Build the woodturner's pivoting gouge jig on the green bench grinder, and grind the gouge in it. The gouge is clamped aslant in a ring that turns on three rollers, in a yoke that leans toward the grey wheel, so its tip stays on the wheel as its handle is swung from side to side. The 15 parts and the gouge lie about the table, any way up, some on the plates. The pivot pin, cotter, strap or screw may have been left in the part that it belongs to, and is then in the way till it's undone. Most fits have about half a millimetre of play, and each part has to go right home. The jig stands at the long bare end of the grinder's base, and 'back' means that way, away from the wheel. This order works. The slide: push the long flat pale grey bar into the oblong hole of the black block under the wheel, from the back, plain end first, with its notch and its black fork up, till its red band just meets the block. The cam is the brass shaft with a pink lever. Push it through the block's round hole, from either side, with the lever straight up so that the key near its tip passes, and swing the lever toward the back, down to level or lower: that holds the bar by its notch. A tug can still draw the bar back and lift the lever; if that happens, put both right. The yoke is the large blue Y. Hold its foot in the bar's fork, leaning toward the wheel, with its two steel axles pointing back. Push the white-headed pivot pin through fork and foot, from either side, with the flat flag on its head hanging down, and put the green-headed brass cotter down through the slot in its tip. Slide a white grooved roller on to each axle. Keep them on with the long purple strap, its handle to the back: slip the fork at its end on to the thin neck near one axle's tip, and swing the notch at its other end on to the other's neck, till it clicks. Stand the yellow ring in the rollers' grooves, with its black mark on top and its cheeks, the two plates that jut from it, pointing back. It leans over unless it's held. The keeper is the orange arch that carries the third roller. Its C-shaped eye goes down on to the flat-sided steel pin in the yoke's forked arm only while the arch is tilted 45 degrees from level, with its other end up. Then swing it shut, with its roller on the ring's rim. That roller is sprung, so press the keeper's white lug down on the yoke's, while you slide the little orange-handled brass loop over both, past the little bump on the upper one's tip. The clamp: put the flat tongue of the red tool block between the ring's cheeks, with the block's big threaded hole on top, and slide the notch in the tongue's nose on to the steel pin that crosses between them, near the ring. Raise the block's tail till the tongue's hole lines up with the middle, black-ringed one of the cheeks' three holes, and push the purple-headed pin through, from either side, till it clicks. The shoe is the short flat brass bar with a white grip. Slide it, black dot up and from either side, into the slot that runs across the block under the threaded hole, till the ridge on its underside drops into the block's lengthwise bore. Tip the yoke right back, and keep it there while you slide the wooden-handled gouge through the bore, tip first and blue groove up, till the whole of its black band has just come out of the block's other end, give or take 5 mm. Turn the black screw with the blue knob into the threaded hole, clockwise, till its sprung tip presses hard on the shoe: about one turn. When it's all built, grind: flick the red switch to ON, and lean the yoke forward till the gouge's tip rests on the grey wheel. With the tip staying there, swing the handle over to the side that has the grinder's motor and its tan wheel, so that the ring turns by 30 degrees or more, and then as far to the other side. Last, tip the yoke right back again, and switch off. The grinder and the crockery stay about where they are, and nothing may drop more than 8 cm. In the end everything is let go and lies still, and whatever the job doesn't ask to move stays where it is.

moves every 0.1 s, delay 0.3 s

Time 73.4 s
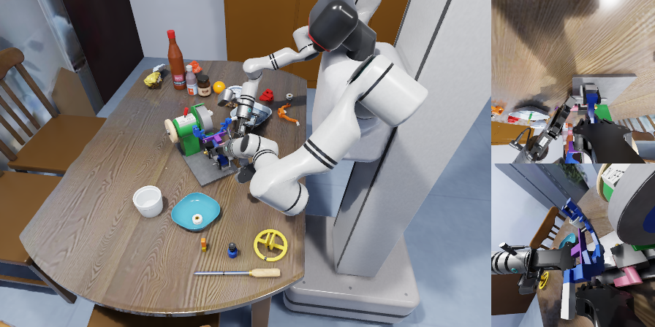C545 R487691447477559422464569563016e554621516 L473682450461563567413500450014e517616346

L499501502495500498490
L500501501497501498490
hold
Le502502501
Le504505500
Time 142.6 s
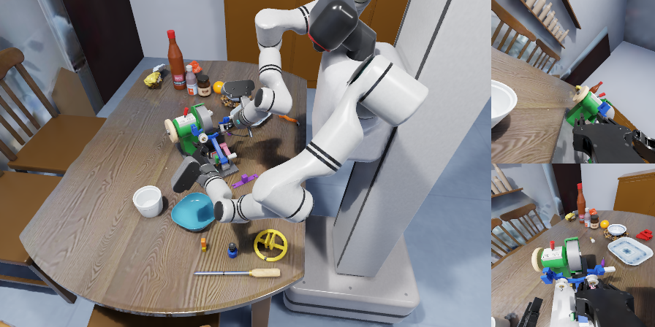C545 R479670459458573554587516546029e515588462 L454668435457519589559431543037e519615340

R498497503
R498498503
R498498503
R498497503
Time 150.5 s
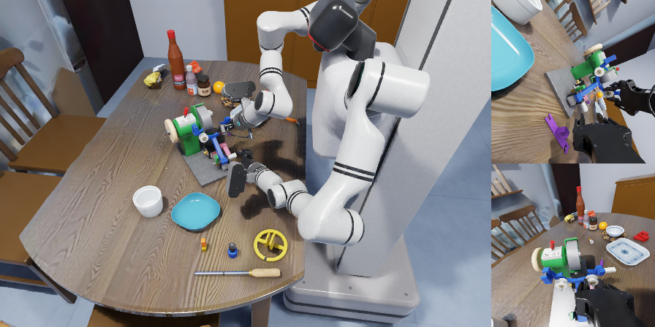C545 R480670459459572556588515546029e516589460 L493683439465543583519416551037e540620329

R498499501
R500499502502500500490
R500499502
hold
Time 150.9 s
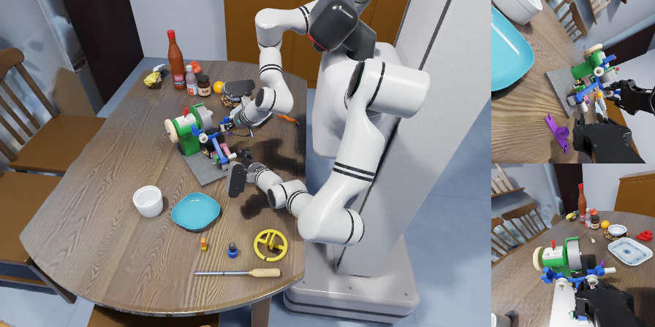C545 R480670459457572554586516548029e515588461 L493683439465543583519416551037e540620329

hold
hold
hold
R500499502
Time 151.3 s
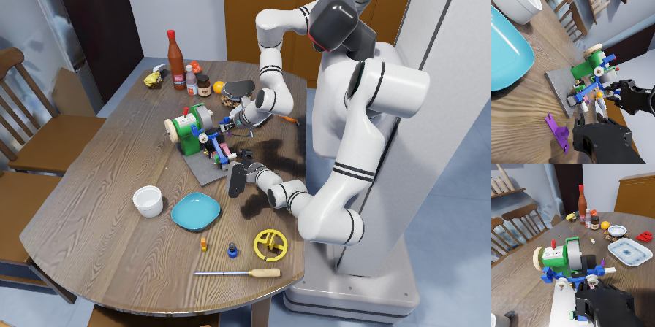C545 R480670459457572555586515548029e516588461 L493683439465543583519416551037e540620329

R499499502
R499499503
R499499504501501501490
R499499503
R499499503
R499498503
R499498503
R499498503
R498498503
R498498503
R498498503
R500499501
R501500500500500500490
R501500500500500500514
R500500500500500500509
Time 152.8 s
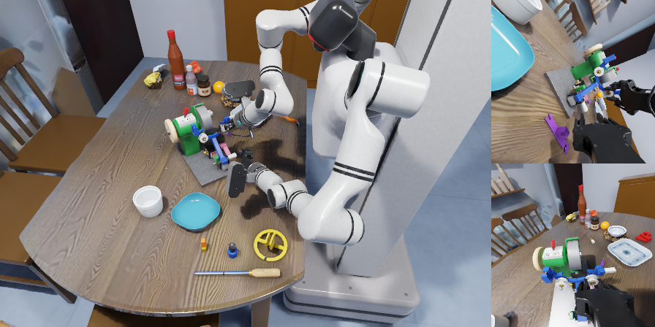C545 R480670459457572555587515548029e516588461 L493683439465543583519416551037e540620329

R500500501500500500507
R501503496
R501504496
R501504496
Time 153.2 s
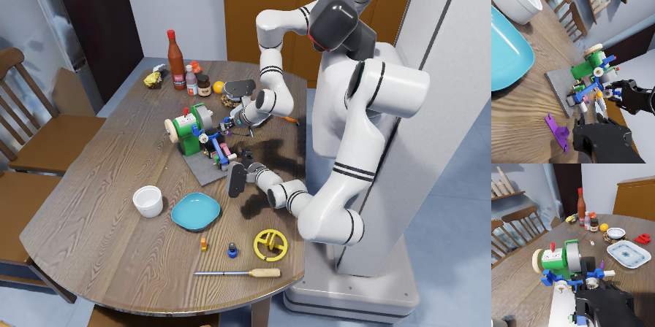C545 R480669460457570557587515548038e516588461 L493683439465543583519416551037e540620329

R501504496
R501504496
R501504496
R501504496
R501503497
R501502498
R501502499
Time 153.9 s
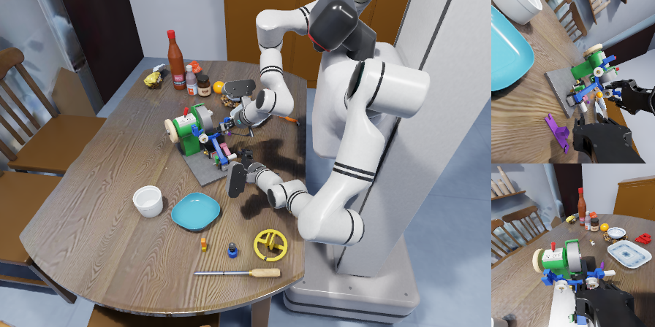C545 R480669459457571556586515548038e516588461 L493683439465543583519416551037e540620329

R501502499
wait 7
R505494494499500499500
R509487489498499498500
R509486486494496496500 L501502497488505503495
R509489488491495494500 L502504494475509505495
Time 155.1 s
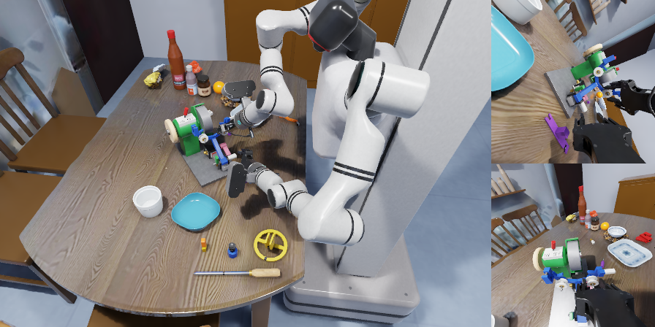C545 R481669458458572555587514548038e515587461 L493683439465543583519416551037e539619329

R512495493487494490479 L500503493471512507500
R514499495484492487479 L501505492471514506500
R518501502481491485486 L500504492472516505500
R521503506480491485500 L501502494473517504500
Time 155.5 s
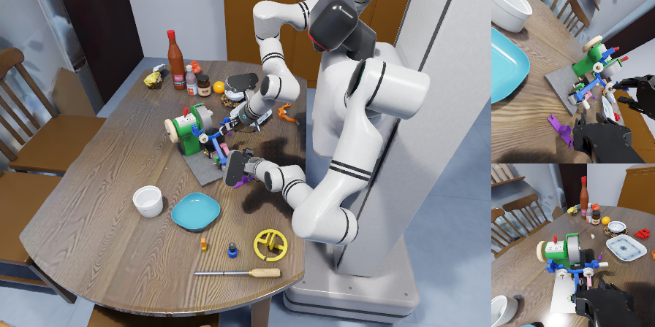C545 R487666452463585539583511554025e513583472 L495685437472566570531437572033e529615332

R526505517482492485500 L501502493473518502500
R530507522483493486500 L501501495474519501500
R534510531485494488500 L500501494475520500500
R535511536486495489500 L503501495476521498500e469459560
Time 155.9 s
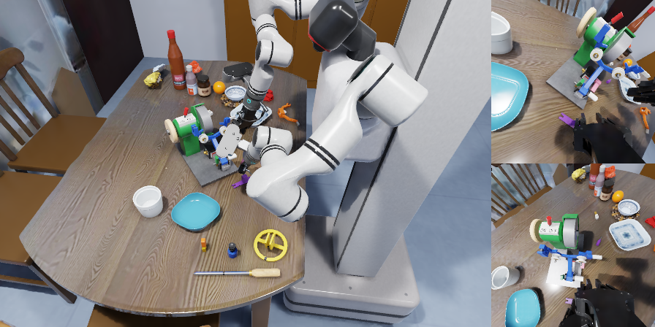C545 R496668453478597513577509563017e514582494 L496687434482586548548465580033e511606343

R536512541489497491500 L503501496477520495500e481466561
R534512542491498493500 L503500497477520494500
R534514543493498495500 L505500497480517494500
R531514545495500496500e560499538 L507500499484515494500
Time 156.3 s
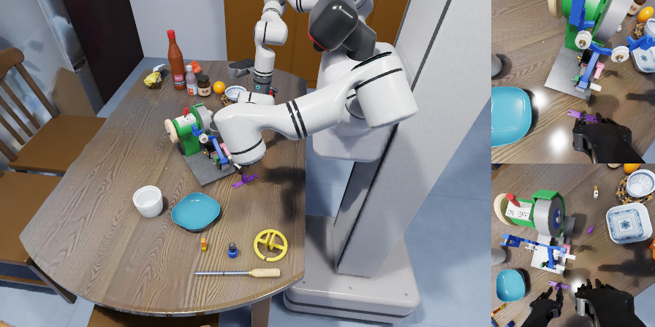C545 R513673467495599490571511570017e531583524 L496689429497599514573492568033e498591367

R531515547498501497500e558498530 L505501499489511495500
R530517547 L504500500493507496500
R528517547 L503500500497503498500
R527517548502502501500
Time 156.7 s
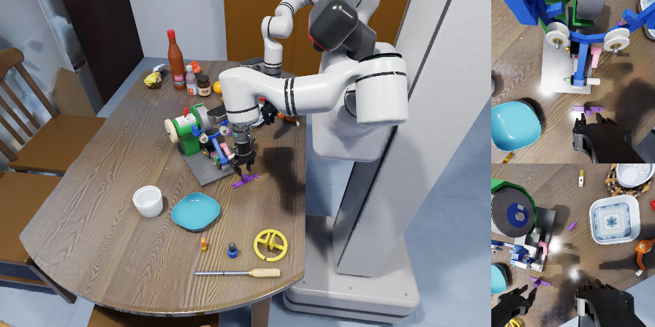C545 R524678482500599483569512571017e550582538 L497689428505600495584499555033e498588382

R526518550503503503500
R526519550504503503500
R522516544505504503500
R518513536504503503500e531497498
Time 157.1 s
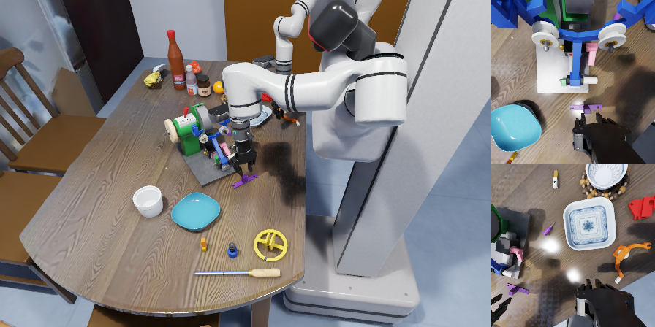C545 R534685500498599484570513570017e569578544 L498689428506599492585499552033e499588386

R512509525503501502500e523500498
R509507518502502501500
R502503507
R501500504
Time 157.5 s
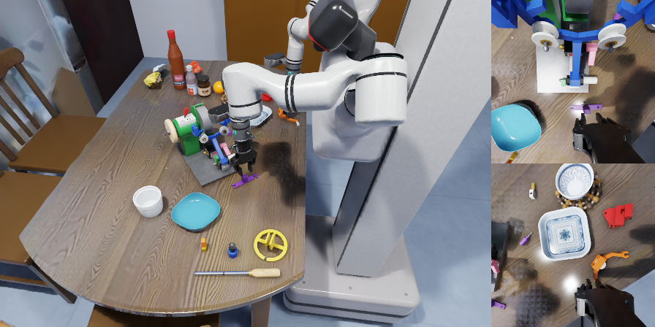C545 R542691515494599490572511568017e581575544 L498689428506599492585499552033e499588386

R499499502
hold
hold
hold
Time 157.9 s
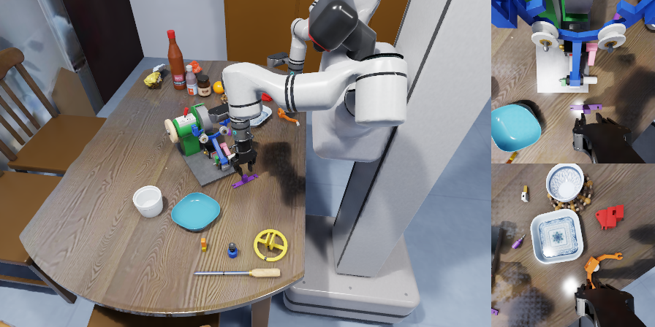C545 R543692517493599490573512568017e583576544 L498689428506599492585499552033e499588386

R499502500 L499503500
R498505500 L500505499
R498507499 L500507499
R498507499 L499508498
R499507498 L499508499
R499506498 L500507499
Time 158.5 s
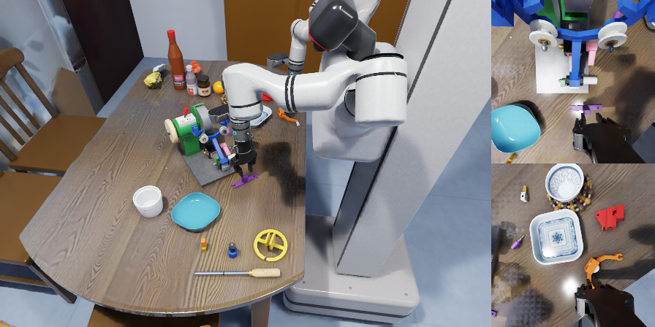C545 R542694517493599490573512568017e583577544 L498691428506599492585499552033e499589386

R499506498 L500507499
R498507499 L499508498
R498507498 L499508498500499500500
R498506498 L500508499
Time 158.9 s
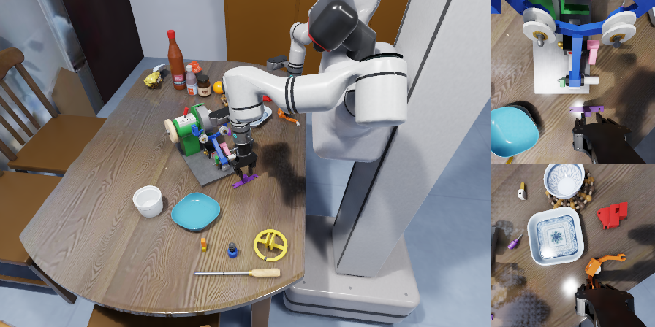C545 R542696517493599490573512568017e583580543 L498693428506599492585499552033e500591387

R499506498 L500508499
R499507499 L500507499
R498506498 L500506499
R498505498 L500506499
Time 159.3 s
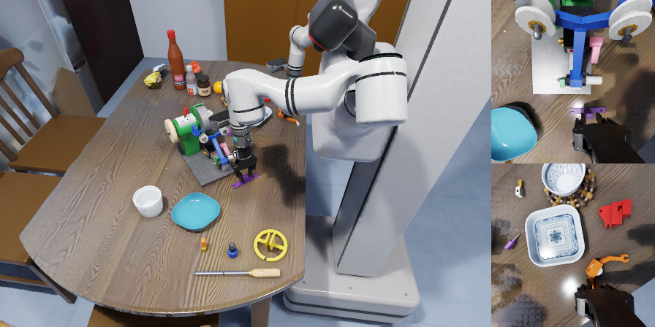C545 R542698516493599490573512568017e583582543 L498696428507599492585499553033e500592387

R498502499 L500504498
L499502499
hold
hold
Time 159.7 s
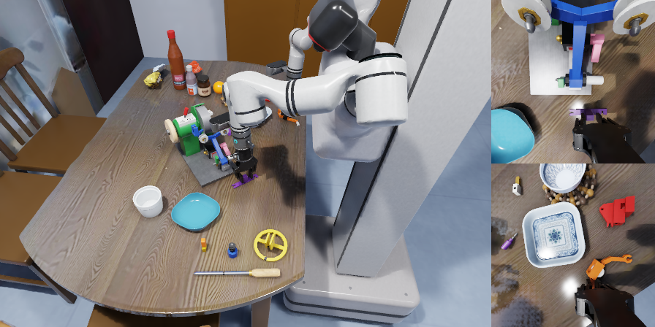C545 R542700516493599490573512568017e583584543 L498697427507599492585499553033e501593387

R499500499500500501484 L499500500500500500468
R500500499500500501484 L499500499500500500468
R501500499500500500492 L500500500501500500480
R500500500500500500492 L500501500501500500484
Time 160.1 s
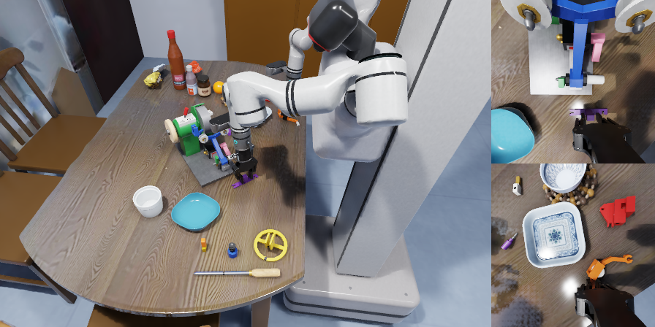C545 R541700516492599490572512568009e583584543 L498698427507599492585499553019e501594387

R500500500500500500492 L499501499500500500484
L499501499500500500484
hold
L499501499
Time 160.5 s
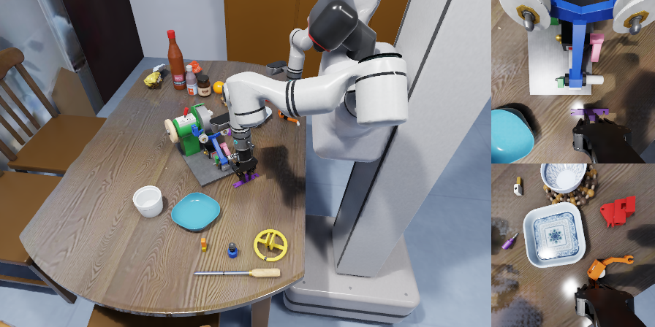C545 R541700516492599490572512568009e583584543 L498697428507600493585498553018e501593386

L499501499
L499501499
L499501499
L499501499
L499501499
L499501499
R500492500 L498490499501500501490
R500484500 L498479499502501501490
R501483502 L493474500507502503490
R502487502 L492474502512503505490
R502491502 L488476503518503507490
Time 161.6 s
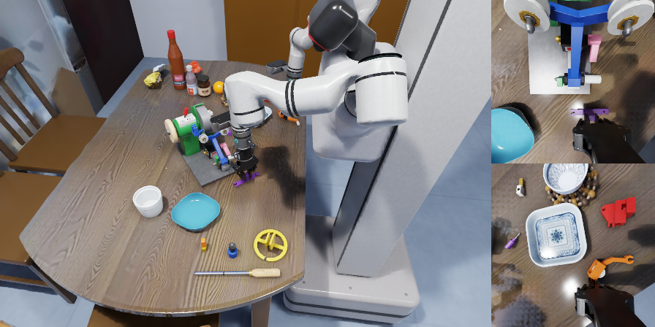C545 R541696515492599490572513568009e583581543 L499692428506600496586497551018e498590381

R502494501 L486477505523503508490
R502497501 L485479506525501508490
R502499501 L484481507526500508490
R502500501 L485483508526498508490
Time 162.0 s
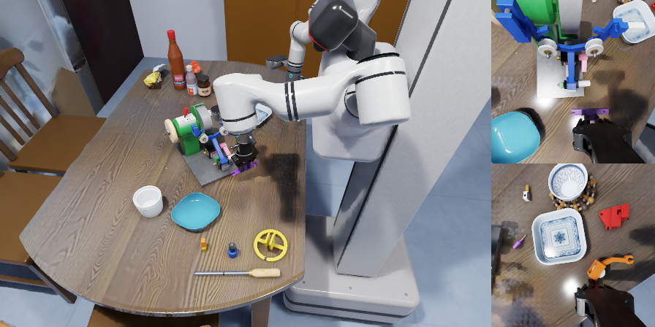C545 R541693516492599490572513568009e583578544 L496683431498598519589493545018e496587366

L486485508526496508490
L487486510526495508490
L488488511526494507490
L488489512525494508490
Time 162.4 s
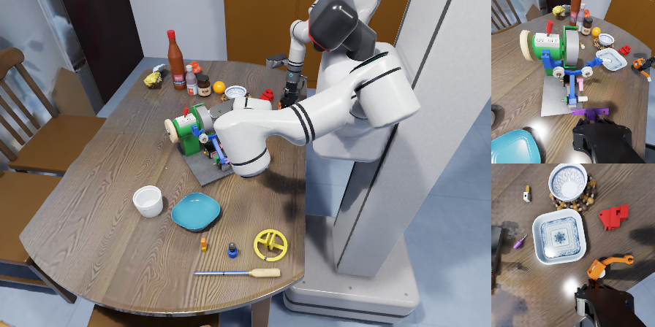C545 R541693516492599490572513568009e583577544 L491676436487583554590487542017e503592343

L489491513525493508490
L490492515525491509490
L490493517525490509490
L493495517522491508490
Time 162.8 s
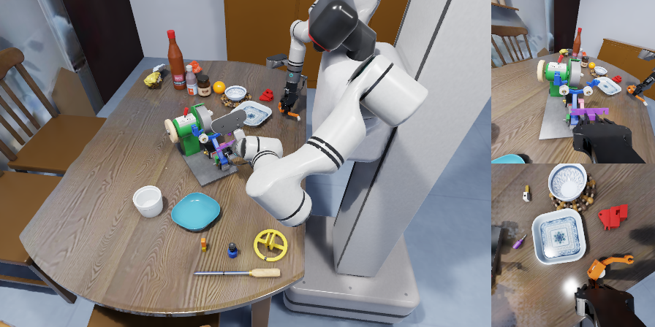C545 R541693516492599490572512568009e583577544 L484670442470552580588483544017e523609331

L494495515518492507490
L495495511513494505490
L497497508509496503490
L498498504504498502490
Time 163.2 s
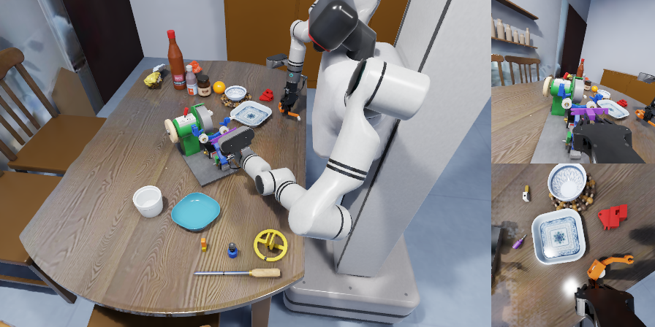C545 R541693516492599490572512568009e583577544 L481668448457526586585481548017e537622334

hold
hold
hold
hold
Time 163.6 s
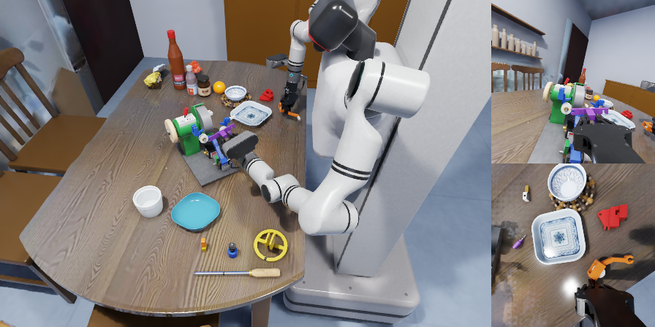C545 R541693516492599490572512568009e583577544 L480667450453518587584479550017e542626338

L498501501
L496502503499499501490
L495502505
L497502504499499500490
L497503503
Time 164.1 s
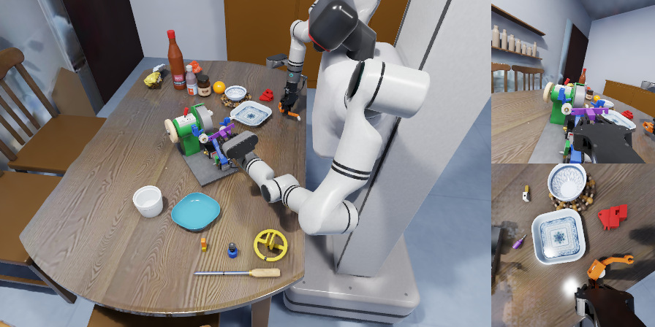C545 R541693516492599490572512568009e583577544 L479668450453519586584480550018e542627339

L497502504499499501490
L498502503
L499501501
L499502499
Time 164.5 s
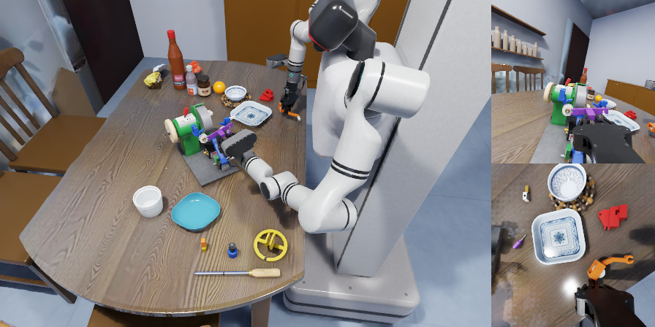C545 R541693516492599490572512568009e583577544 L478668452451519585584482552018e542628341

hold
hold
hold
hold
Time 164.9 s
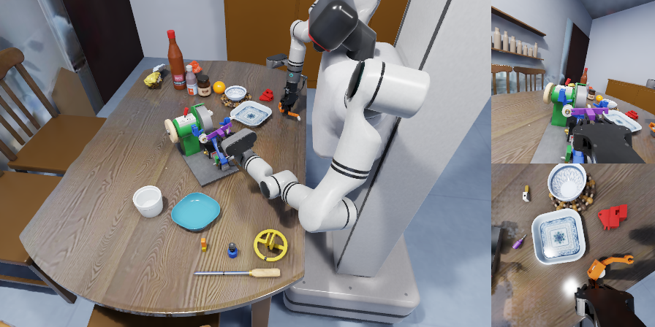C545 R541693516492599490572512568009e583577544 L477668452451519585584482552018e542628342

hold
L498501498
L496502496499499500490
L497501497
L497501498
L495501497
L496500497
L496500498
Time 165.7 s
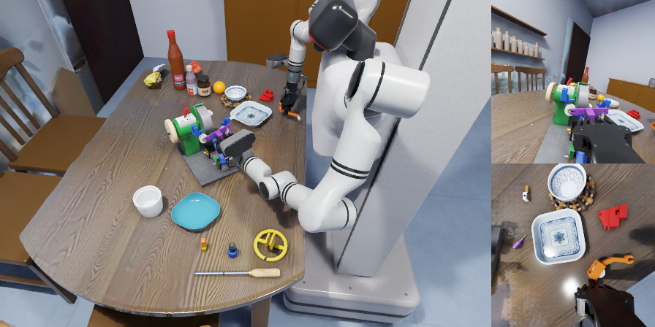C545 R541693516492599490572512568009e583577544 L476669451450520585583482553018e542628341

L495501497
L497501498
L500500500
L500500500
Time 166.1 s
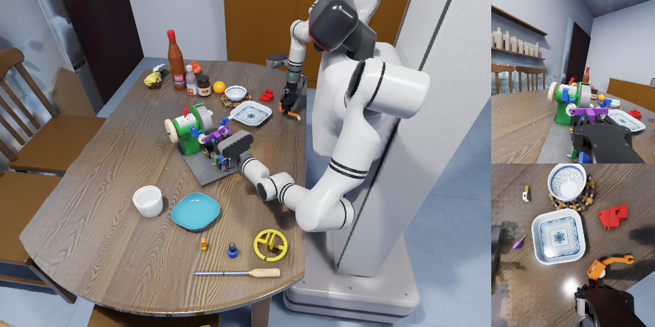C545 R541693516492599490572512568009e583577544 L475669450451520585583482553018e540627341

hold
hold
hold
hold
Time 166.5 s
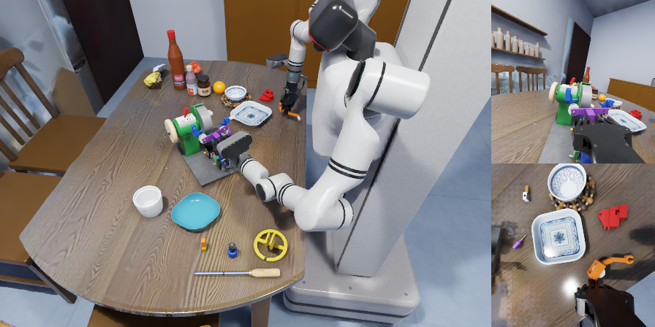C545 R541693516492599490572512568009e583577544 L474670450450520584583483553018e540627341

L500501500499500502490
L500501500497500504490
L500502501497499505490
L500502501497499505490
L501502500498500505490
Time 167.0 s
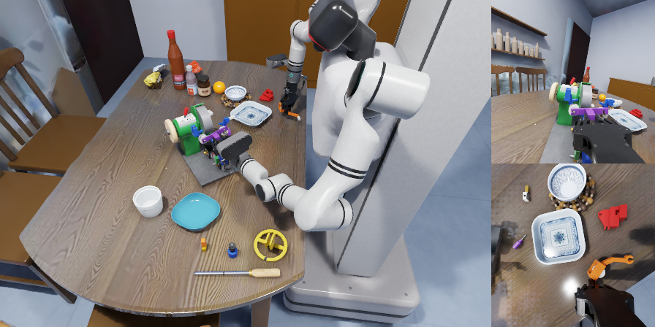C545 R541693516492599490572512568009e583577544 L474670449450520584584487553018e541628342

L501502499498500505490e499500500
L500504499497500504490
L498507497497500503490
L499509496497500504490
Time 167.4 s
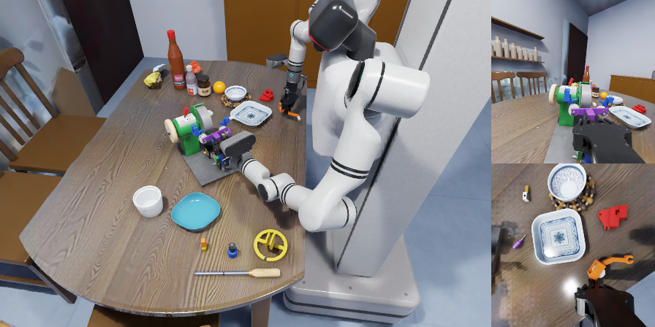C545 R541693516492599490572512568009e583577544 L474670450448519583584495553018e542629343

L499511495496500503490
L499511495496500502490
L499512494496500502490
L499512494497500501490
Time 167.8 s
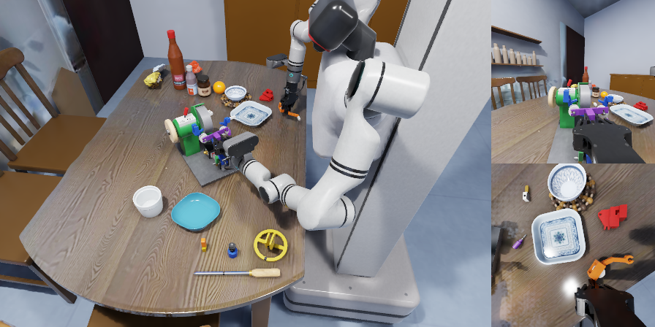C545 R541693516492599490572512568009e583577544 L474670450448517584585499553018e542629343

L500511495497499499490
L500511495497499499490
L500511495497499499490
L501509497
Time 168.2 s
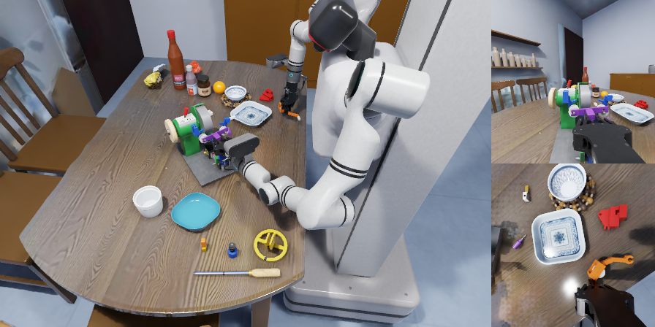C545 R541693516492599490572512568009e583577544 L474671450448516584585502553018e542629344

L501507498
L501507498
L501507497
L501507497
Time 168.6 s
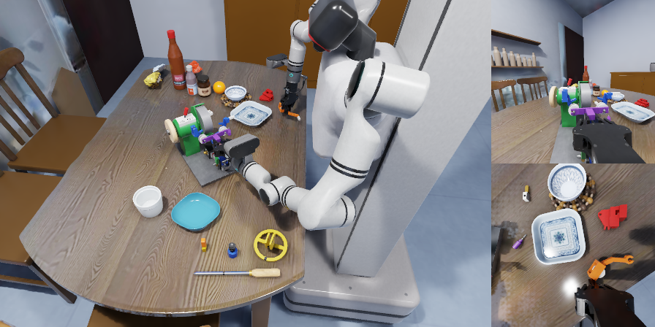C545 R541693516492599490572512568009e583577544 L474672449447517583585502553018e542629344

L500503499
L500500500500500500490
L501500500500500500514
L501501500500500500508
L500501500500500500506
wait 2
